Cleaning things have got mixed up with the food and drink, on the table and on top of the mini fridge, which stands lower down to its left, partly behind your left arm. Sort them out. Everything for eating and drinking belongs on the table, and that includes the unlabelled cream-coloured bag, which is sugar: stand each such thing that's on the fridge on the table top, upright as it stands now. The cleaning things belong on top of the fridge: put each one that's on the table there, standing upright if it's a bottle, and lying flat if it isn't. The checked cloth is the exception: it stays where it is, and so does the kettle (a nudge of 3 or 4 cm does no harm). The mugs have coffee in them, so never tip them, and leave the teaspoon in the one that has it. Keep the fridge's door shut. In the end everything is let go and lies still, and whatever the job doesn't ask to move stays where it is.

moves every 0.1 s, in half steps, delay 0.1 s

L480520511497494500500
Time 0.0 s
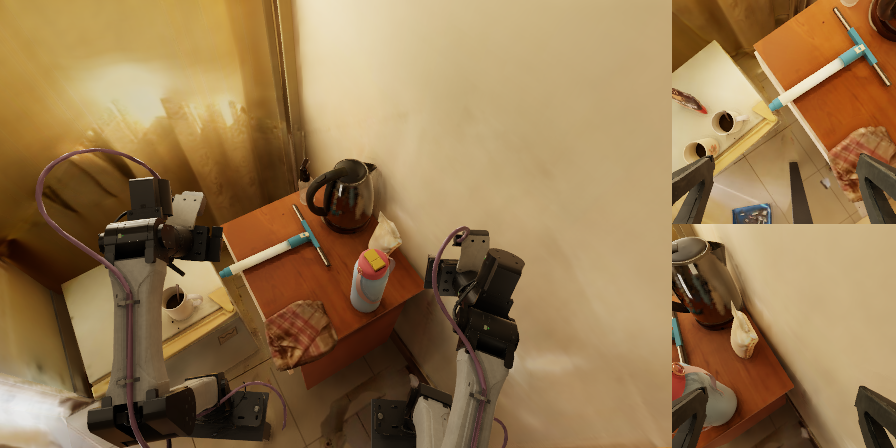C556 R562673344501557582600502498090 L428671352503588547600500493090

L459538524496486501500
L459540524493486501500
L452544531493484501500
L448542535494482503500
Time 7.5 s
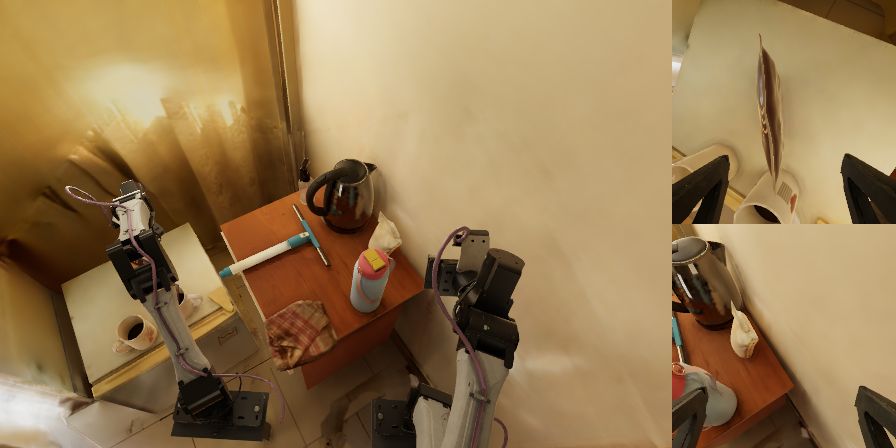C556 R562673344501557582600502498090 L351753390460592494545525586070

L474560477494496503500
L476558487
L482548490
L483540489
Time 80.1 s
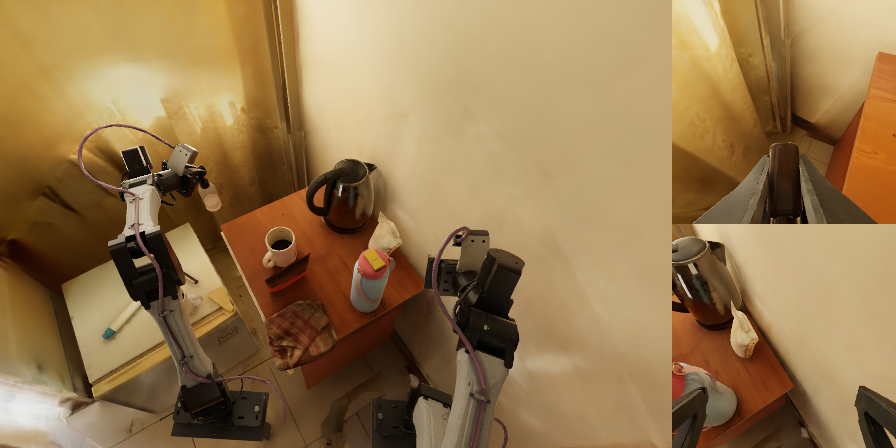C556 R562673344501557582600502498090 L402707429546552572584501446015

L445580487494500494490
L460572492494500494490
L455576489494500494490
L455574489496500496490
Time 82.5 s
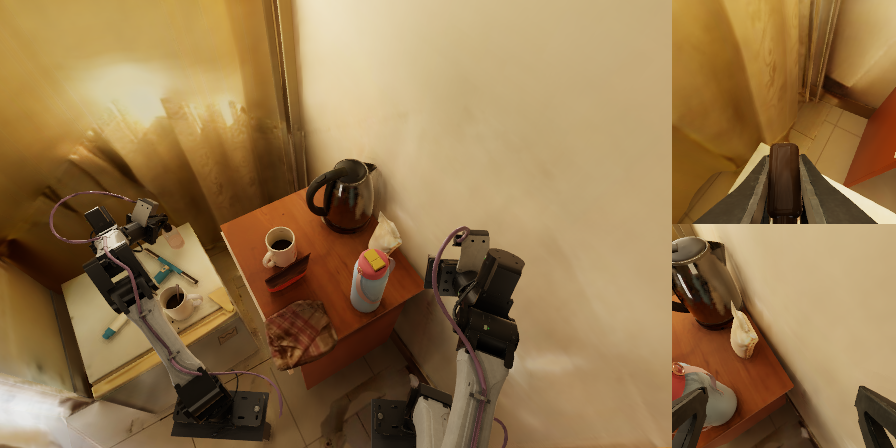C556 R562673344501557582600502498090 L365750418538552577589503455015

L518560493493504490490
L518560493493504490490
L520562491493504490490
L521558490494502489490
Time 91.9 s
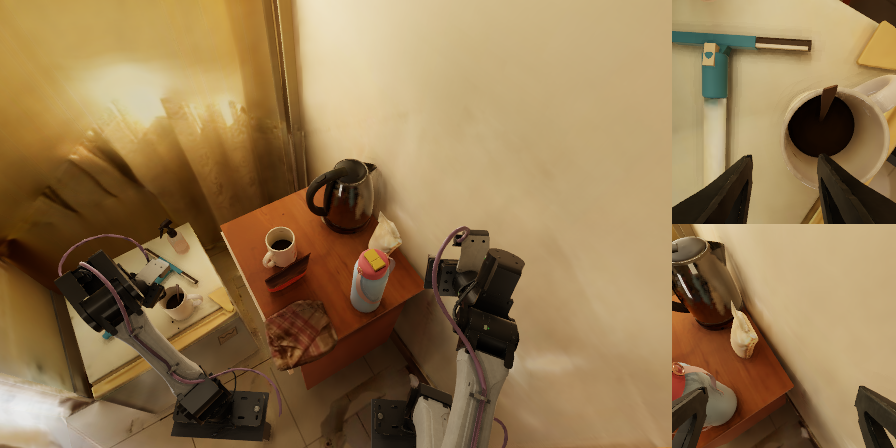C556 R562673344501557582600502498090 L368769361509595530592503461040

L500550517503480503500
L500534517504486501500
L499524516506490503500
L497520514506494503500
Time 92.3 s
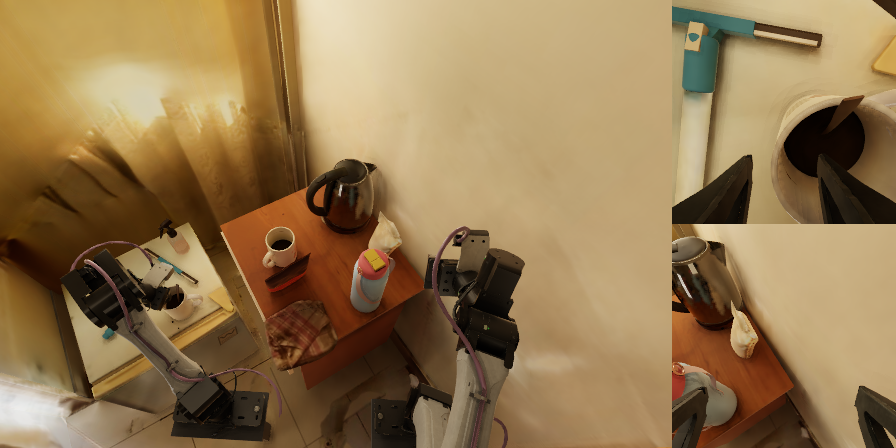C556 R562673344501557582600502498090 L368776363507595530595503468040

L499520513503496503500
L501520513
L500512514
L496508516504498504500
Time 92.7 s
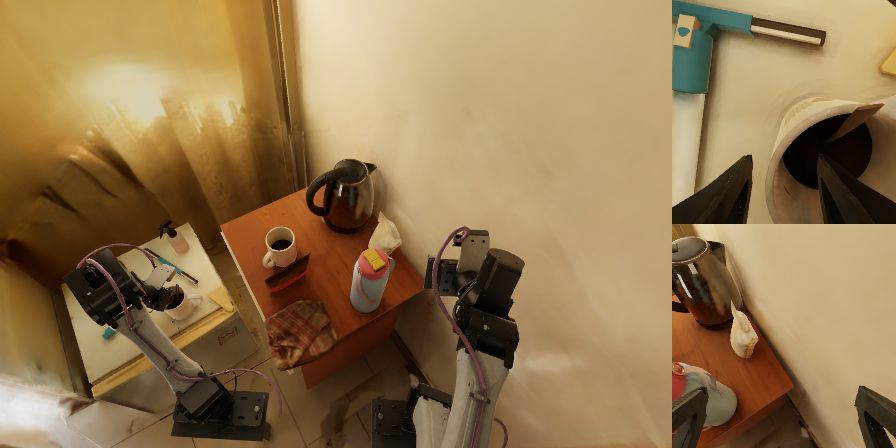C556 R562673344501557582600502498090 L369779363508595530595502468040

L493508518504496504500
L494510517504496504500
L496508516
L497504511
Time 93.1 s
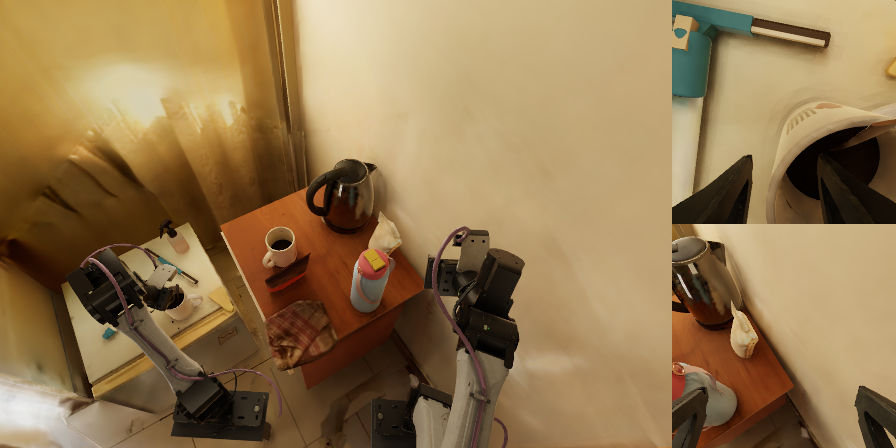C556 R562673344501557582600502498090 L369781364507595530595503468040

L494500511
L496498510
L496498510
L496498510
L496498510
L496498510
L496498510
L497500508
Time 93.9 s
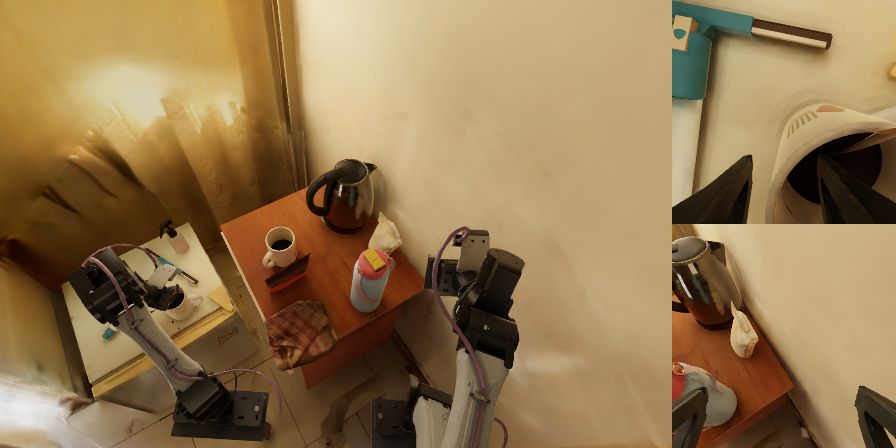C556 R562673344501557582600502498090 L369781364506595531595503469040

L497500506
hold
hold
hold
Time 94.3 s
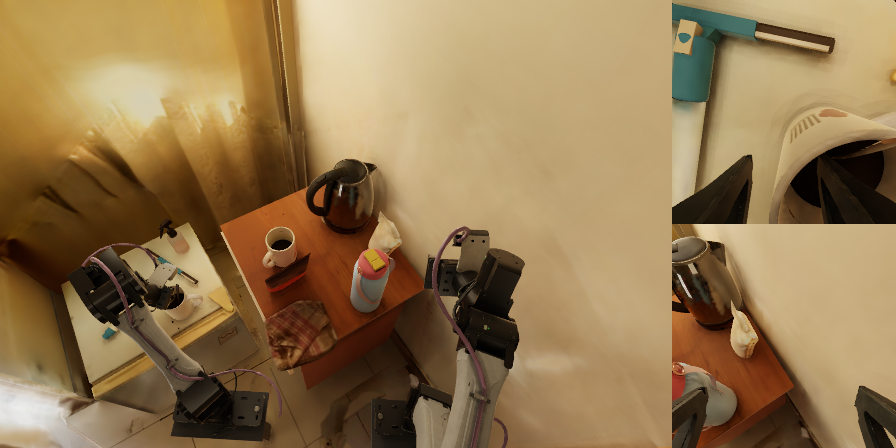C556 R562673344501557582600502498090 L368781365506595531595504470040

hold
L500500500500500500460
L501500499500500500460
L500500500500500500482
L500496500501502499489
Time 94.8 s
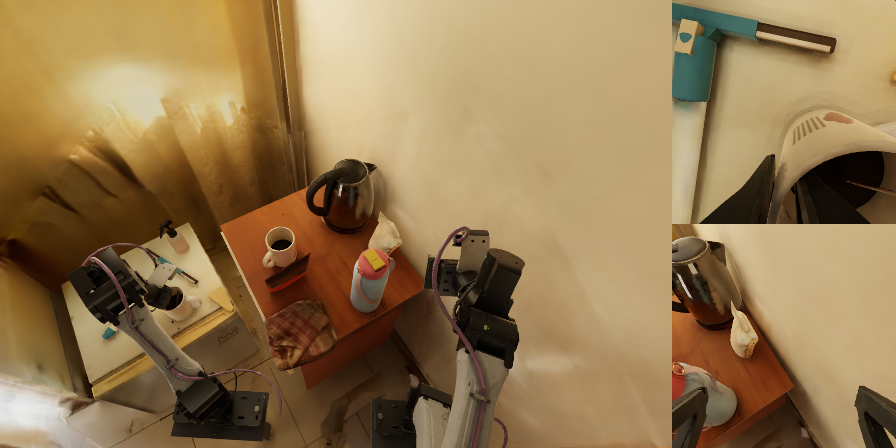C556 R562673344501557582600502498090 L368781365506595531595504470011

L500496500501502499489
L500496500501502499489
L496474504503502500490
L493452507504502501490
L492424509506500503490
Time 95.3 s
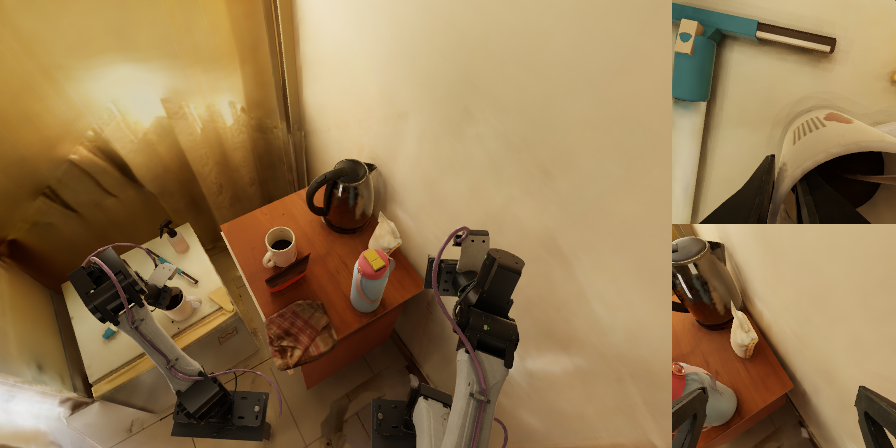C556 R562673344501557582600502498090 L369781365506595531595504470011

L490394510507502504490
L489380511507502504490
L487376516510502504490
L490402516510500504490
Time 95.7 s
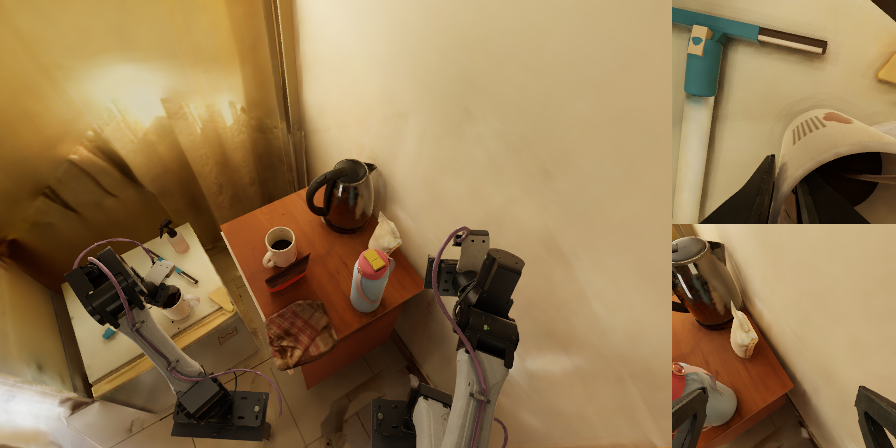C556 R562673344501557582600502498090 L368772365505595530595504470011

L494432511508500503490
L496450510507502501490
L496454510507500501490
L494454511508500503490
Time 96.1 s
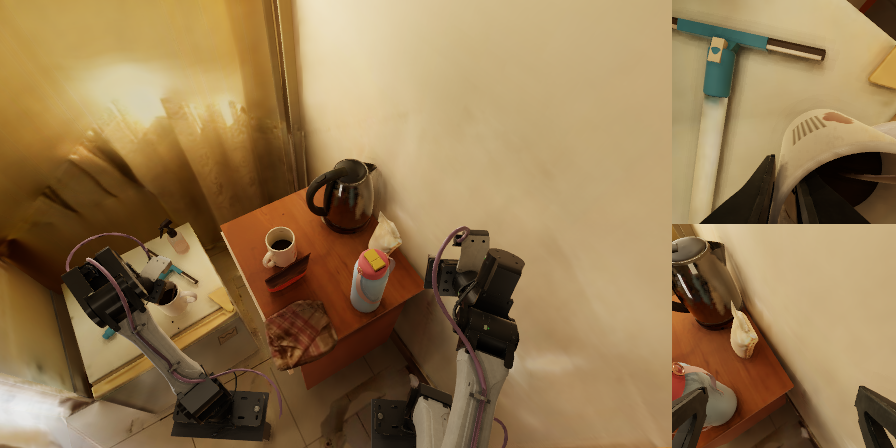C556 R562673344501557582600502498090 L368769365506595530595504470011

L492452514510500504490
L492452514510502504490
L492452514510502504490
L497418517510498504490
L501384518510496504490
L521344530510492504490
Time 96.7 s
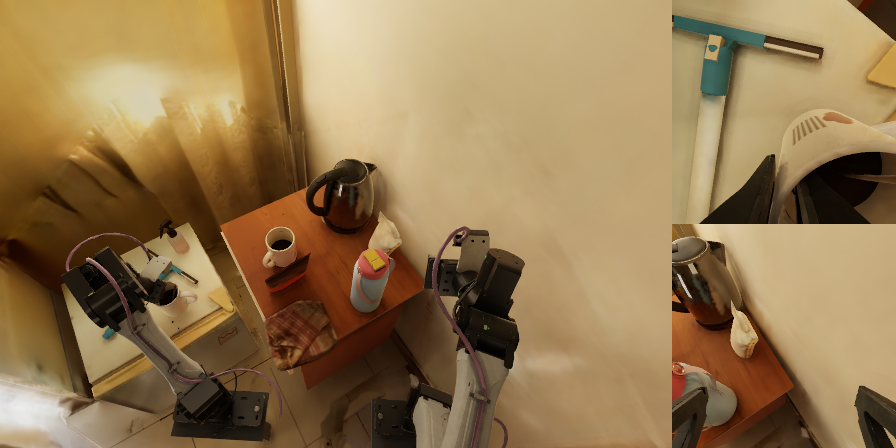C556 R562673344501557582600502498090 L369767364506596529595503470011

L518360532511492503490
L534356537511490503490
L554364537507486499490
L571356539506482497490
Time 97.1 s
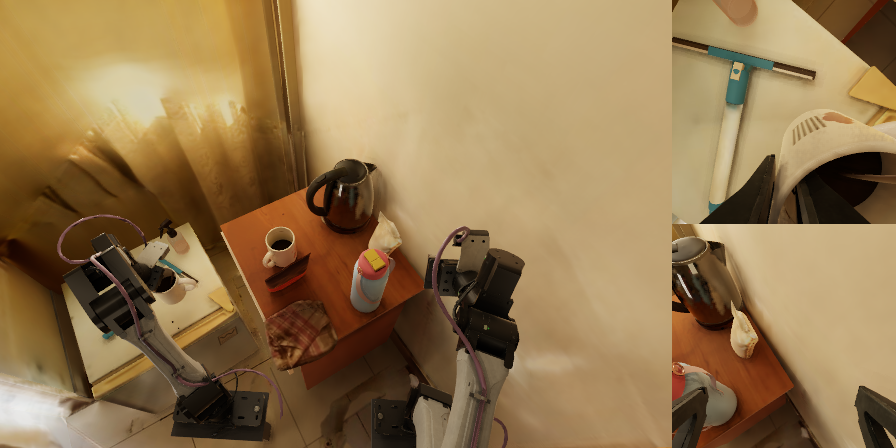C556 R562673344501557582600502498090 L373751369503595530596505473011

L552374538508486500490
L555372547511482500490
L560374551510478501490
L565378551510478501490
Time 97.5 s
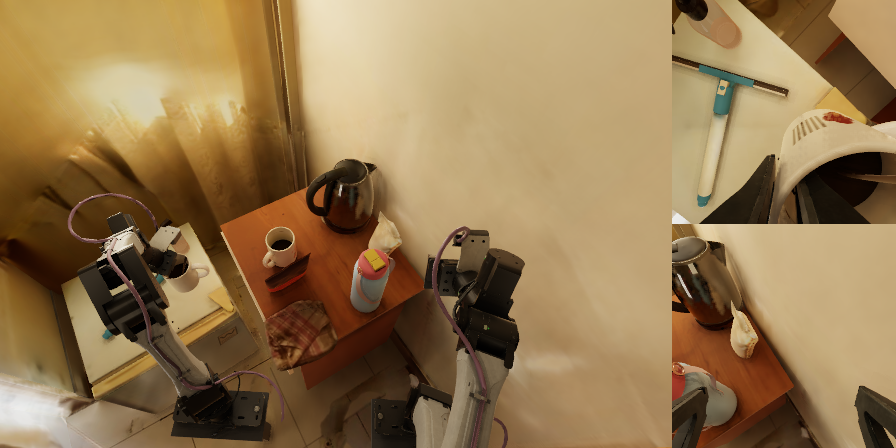C556 R562673344501557582600502498090 L384739374503596528598503478011

L569380555511480503490
L568386551513480501490
L538404535514480503490
L537410537514480503490
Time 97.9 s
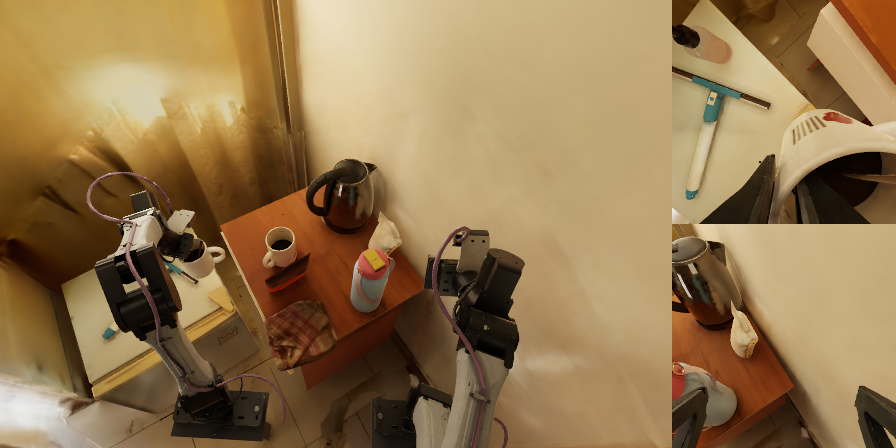C556 R562673344501557582600502498090 L397731381502596526599503483011

L544410541514482503490
L554404554516482504490
L547412549517486503490
L548422551517486503490
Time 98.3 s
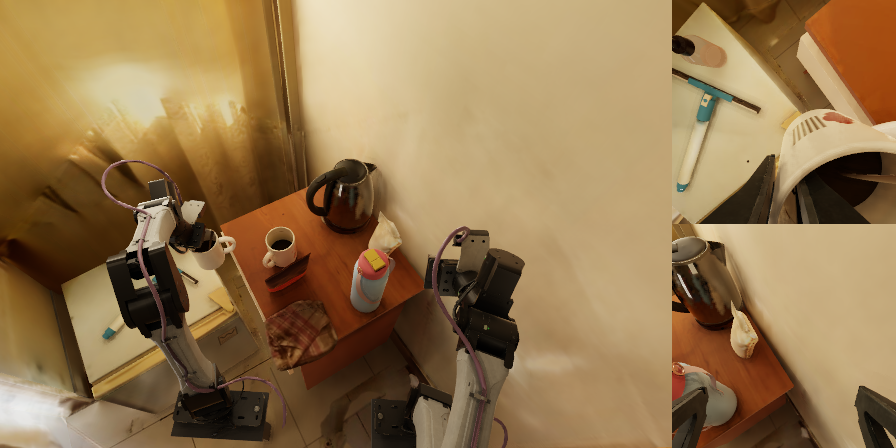C556 R562673344501557582600502498090 L406726387500596526599504488011

L548434548513482501490
L555438555511482503490
L544448549513486501490
L550464552511486500490
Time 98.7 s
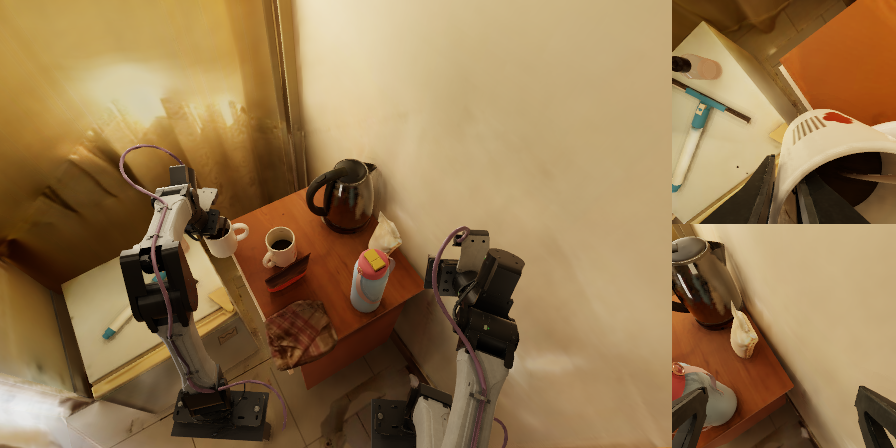C556 R562673344501557582600502498090 L415721393497596528600505493011

L548474551508484500490
L554476562510484501490
L541470555513486501490
L541478552514488500490
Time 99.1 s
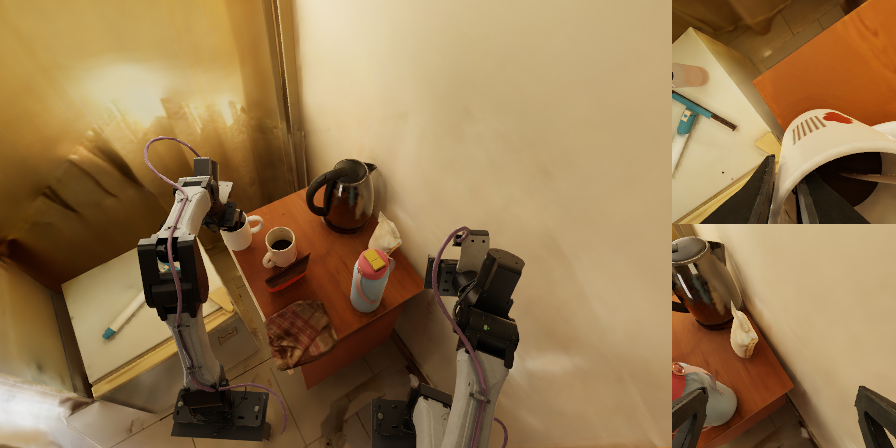C556 R562673344501557582600502498090 L424724399496597525600505497011

L531486548514486500490
L524490547513488501490
L514498540516490501490
L506494534518492501490
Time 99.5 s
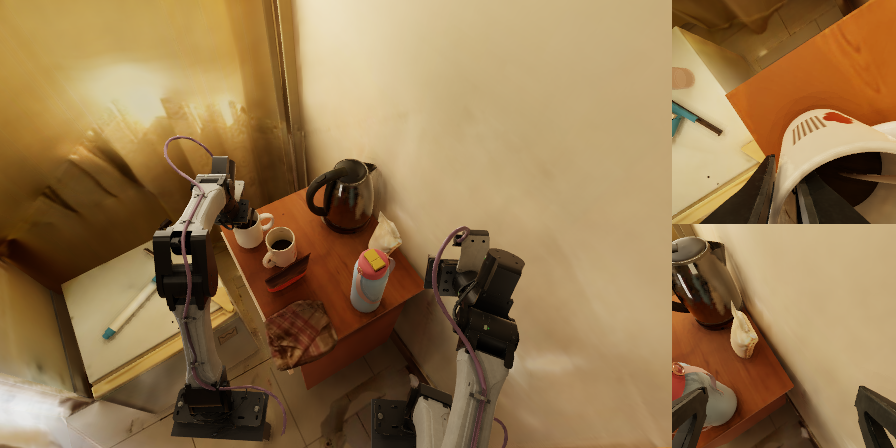C556 R562673344501557582600502498090 L429729402495597522600505501011

L499488533520494500490
L494490528518496501490
L494490525516496501490
L494494523516498501490
